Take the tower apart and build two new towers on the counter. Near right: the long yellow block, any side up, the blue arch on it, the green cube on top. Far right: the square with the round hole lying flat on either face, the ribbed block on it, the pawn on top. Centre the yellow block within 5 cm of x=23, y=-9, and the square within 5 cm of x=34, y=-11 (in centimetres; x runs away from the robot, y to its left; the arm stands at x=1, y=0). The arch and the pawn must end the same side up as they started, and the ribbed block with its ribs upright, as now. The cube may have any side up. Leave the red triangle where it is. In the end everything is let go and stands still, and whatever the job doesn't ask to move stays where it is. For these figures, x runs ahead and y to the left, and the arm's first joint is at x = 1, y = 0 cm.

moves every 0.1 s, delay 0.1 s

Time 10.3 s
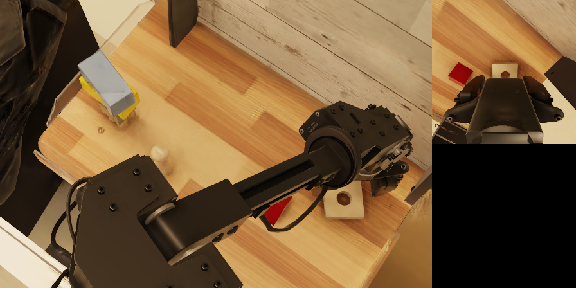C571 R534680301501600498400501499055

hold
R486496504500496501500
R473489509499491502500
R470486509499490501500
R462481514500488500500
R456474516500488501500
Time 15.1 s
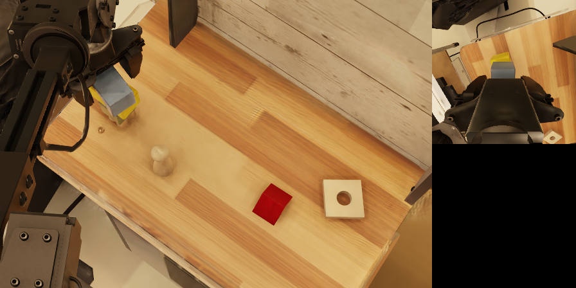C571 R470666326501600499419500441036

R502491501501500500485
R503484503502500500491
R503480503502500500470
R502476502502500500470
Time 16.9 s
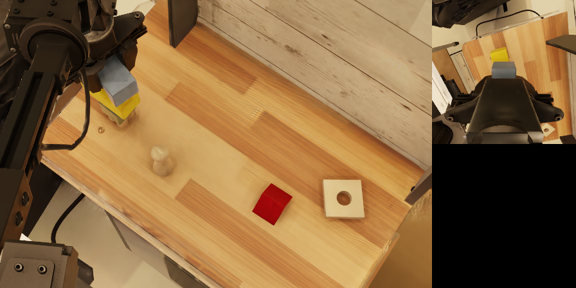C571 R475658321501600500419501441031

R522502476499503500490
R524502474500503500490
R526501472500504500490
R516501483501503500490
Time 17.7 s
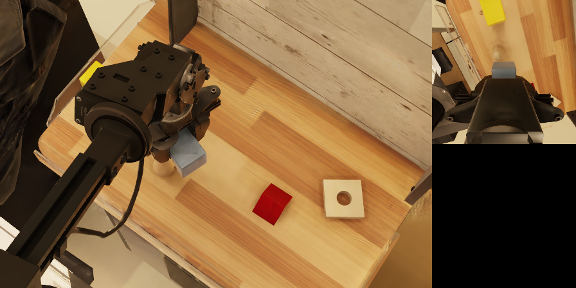C571 R491661305502600499417501445031

R515525482499504501490
R513532483498505501490
R510536486499505501490
R504527490498503502490
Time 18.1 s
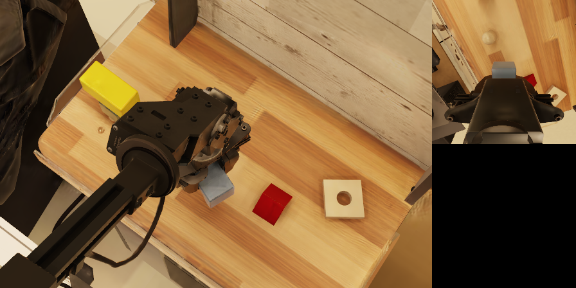C571 R497671300504600501414504449031

R501528492497502503490
R501535496499502502490
R498539494498503503490
R497529493498503503490
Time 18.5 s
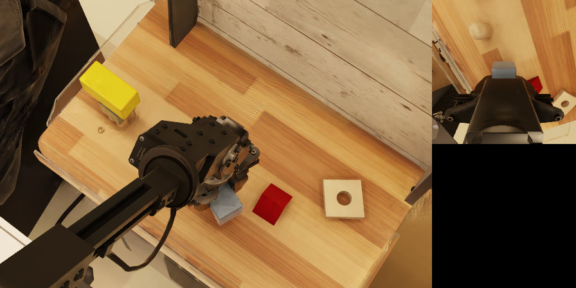C571 R499682299503600500413503450031

R497517496498502502490
R497511497
R497508498
R497507497
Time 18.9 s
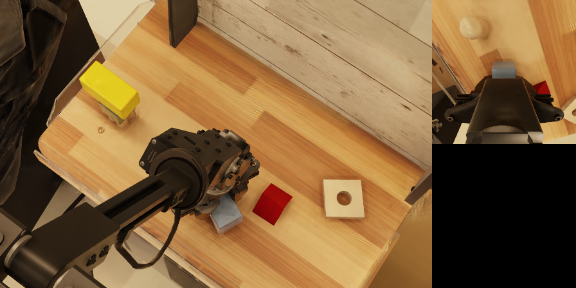C571 R499686298502600500413502451031

R497506497
R497506497
R497504497499501501522
R497502497499501501522
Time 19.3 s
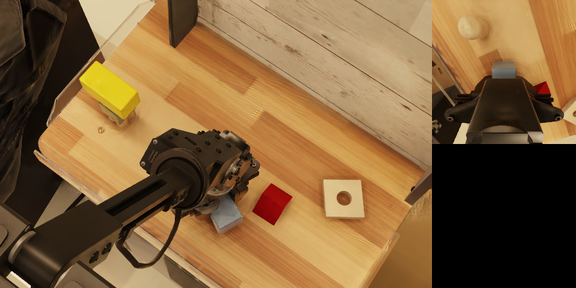C571 R499686298502600500413502451041

R498495499499501501517
R500489500500501500500
R501482501
R500477500
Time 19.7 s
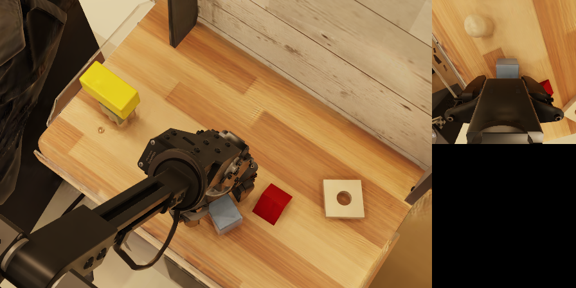C571 R498683297500600497413499451051

R501484501
R501495502
hold
hold
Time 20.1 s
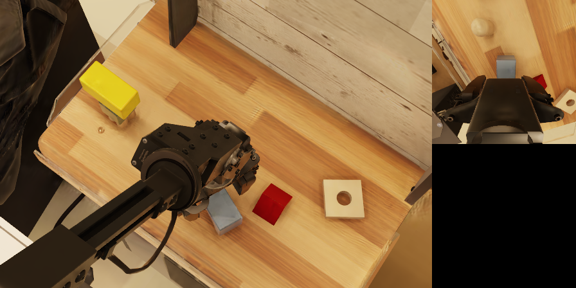C571 R498678298501600499413500451051

hold
R490494509500498500500
R480487518500493500500
R482488518501493500500
R479482521501493499500
R473474526500492500500
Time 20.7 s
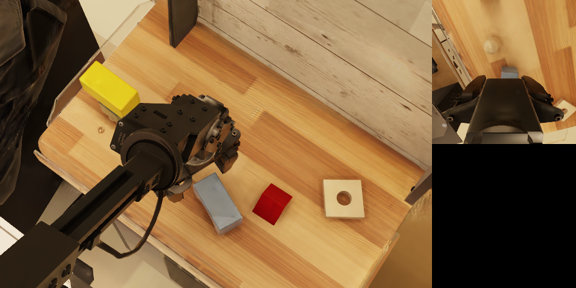C571 R490672306500600498417499444051

R467470533500490500500
R466472534500490499500
R469480531500489499500
R474489524499491500500
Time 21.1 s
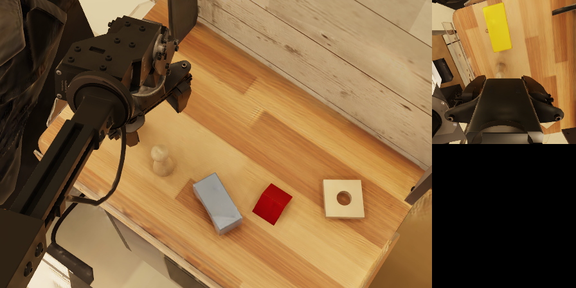C571 R480661317501600500425501434051

R482498516498494500500
R486504514499494500500
R488507513500493499500
R490508510500494499500
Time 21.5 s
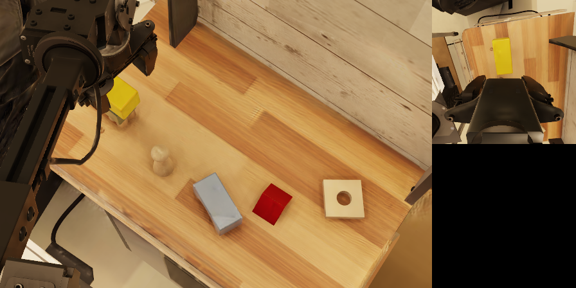C571 R474660323501600499431500428051

R492509508500495500500
R494510507500496500500
R495510505499496500500
R495509505499496499500
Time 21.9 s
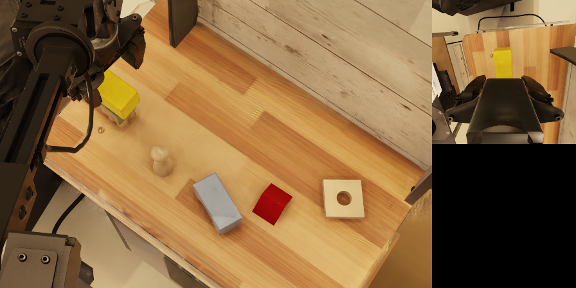C571 R472663325501600499434500425051

R496509505500496499500
R496509505500496500500
R496509504500496500500
R497507503
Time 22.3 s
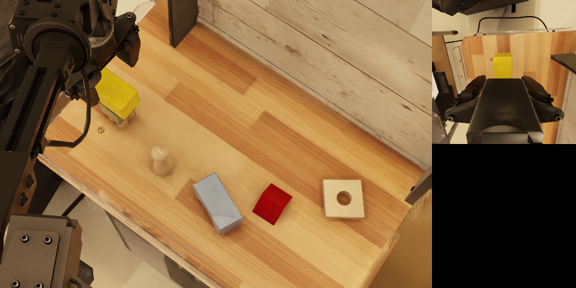C571 R470665327501600500436500423051

R498505502
R498504501
R498504501
R499504500
R499503501
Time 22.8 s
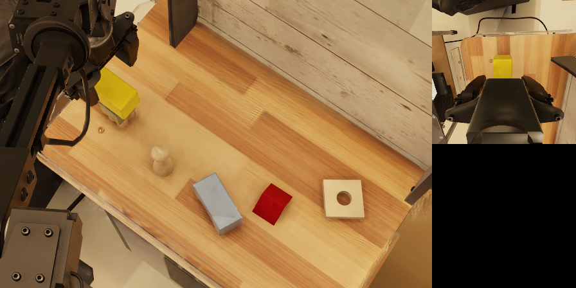C571 R470665327501600500437501422051

R499502501
hold
hold
hold
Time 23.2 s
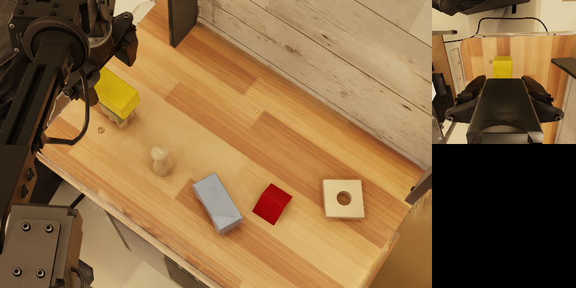C571 R470666327501600500438501422051

hold
R500511497499500500500
R500522495498500500500
R499517495
R499512496497500500494
R500510498499500500494
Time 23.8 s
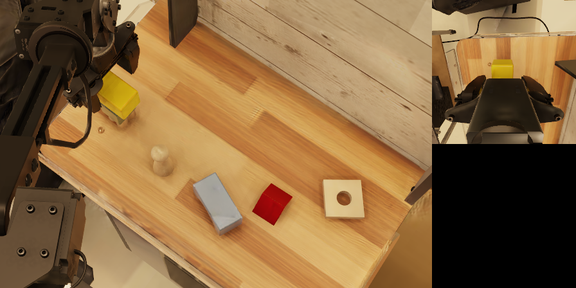C571 R470671327501600500438501422049

R500508498
R500506497
R500503497
R500502497
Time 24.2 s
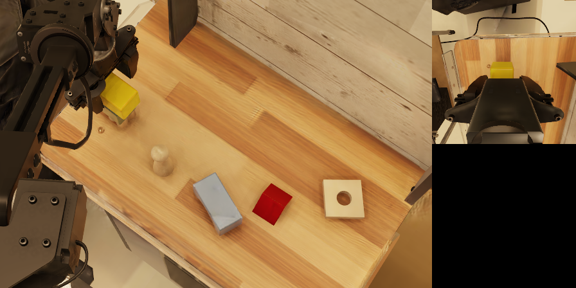C571 R470673327501600500438501422046

R501500498499501500473
R502499498499501500473
R502493499500501500485
R502486502501502500491
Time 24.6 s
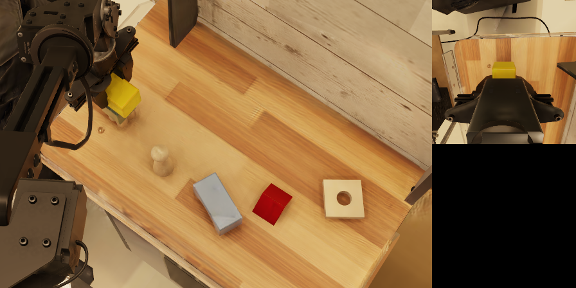C571 R470673327501600499438500422028

R502481501501501500472
R501477501502501500472
R501482502502501500472
R502490502
